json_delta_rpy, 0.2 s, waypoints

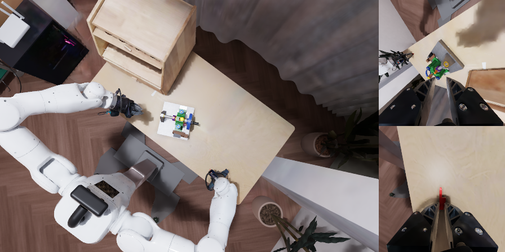R 330 -408 15, 3 17 -99, 98 -19 0, 11. L 394 137 215, 24 -63 -74, 41 76 -51, 21. Camera 429 -148 1280, 4 3 -100, 58 -81 0

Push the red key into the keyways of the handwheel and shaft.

{"right": {"position": {"x": 0.8, "y": 1.6, "z": 22.6}, "rotation": {"roll": 0.0, "pitch": -0.1, "yaw": 0.1}, "grip": 0.00}, "left": {"position": {"x": 0.0, "y": -0.1, "z": -0.1}, "rotation": {"roll": -0.1, "pitch": 0.0, "yaw": 0.0}}}
